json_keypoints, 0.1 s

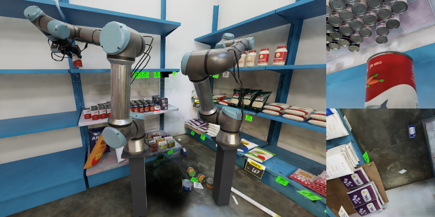R 375 -365 764, 52 -2 -86, 2 100 -1, 88. L 295 696 899, 82 -15 -55, 18 98 0, 55. Camera -771 231 794, 96 -12 -26, -13 -99 -1
{"right": {"points": [313.0, -362.8, 866.5, 374.1, -418.9, 764.5, 376.1, -311.4, 763.3]}, "left": {"points": [195.8, 715.0, 964.5, 301.5, 733.0, 899.0, 287.7, 659.8, 898.9]}}

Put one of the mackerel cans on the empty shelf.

{"left": {"points": [217.7, 722.0, 979.5, 320.7, 725.6, 914.3, 312.9, 682.3, 914.4]}}
